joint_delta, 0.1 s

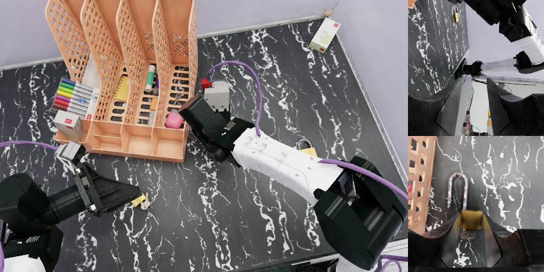R joints 35 117 81 -22 26 36, 421 -81 37, 64 -10 -76, -15 -99 1, 31. L joints -1 80 31 26 69 -65, 267 125 177, 31 -94 -15, -2 -16 99, 34. Camera 146 -3 753, 34 -6 -94, -20 -98 -1

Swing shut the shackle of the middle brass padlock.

R490350408526346329469 L500501500500499500501
